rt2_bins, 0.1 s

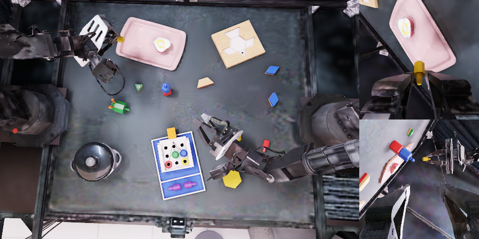R -9 -51 119, 55 79 -25, -36 50 78, 40. L 226 206 115, 50 -42 -76, -41 65 -64, 16. Camera -104 4 708, 15 1 -99, 4 -100 0

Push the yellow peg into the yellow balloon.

0 128 129 128 128 129 129 103 120 120 130 116 131 123 251
